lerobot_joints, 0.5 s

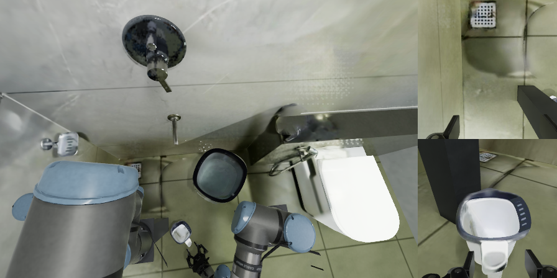R joints 70 -186 -100 -26 47 141, -138 86 146, 69 48 -55, 58 -81 2, 58. L joints -7 -75 -161 -34 90 83, 157 494 600, 0 0 -100, 1 -100 0, 87. Camera 121 26 1457, 34 -9 -94, -9 -99 6
{"right_j1.pos": 70.4, "right_j2.pos": -186.4, "right_j3.pos": -99.6, "right_j4.pos": -25.5, "right_j5.pos": 47.1, "right_j6.pos": 140.8, "right_grip.pos": 67, "left_j1.pos": -6.7, "left_j2.pos": -74.9, "left_j3.pos": -160.7, "left_j4.pos": -34.2, "left_j5.pos": 90.0, "left_j6.pos": 82.6, "left_grip.pos": 99}

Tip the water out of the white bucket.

{"right_j1.pos": 69.8, "right_j2.pos": -180.9, "right_j3.pos": -109.0, "right_j4.pos": -16.0, "right_j5.pos": 48.9, "right_j6.pos": 131.2, "right_grip.pos": 67, "left_j1.pos": -6.7, "left_j2.pos": -74.9, "left_j3.pos": -160.7, "left_j4.pos": -34.2, "left_j5.pos": 90.0, "left_j6.pos": 82.6, "left_grip.pos": 100}
